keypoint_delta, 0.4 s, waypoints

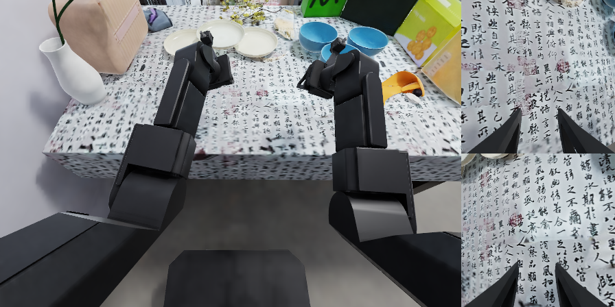R 221 428 471, -30 79 53, 91 41 -8, 40. L -17 428 494, 40 79 47, 91 -41 -9, 40. Base. Camera 543, 0 87 50, 100 0 0

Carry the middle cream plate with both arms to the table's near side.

R500500500504502500496498500 L500500500496502500504498500 B520496508
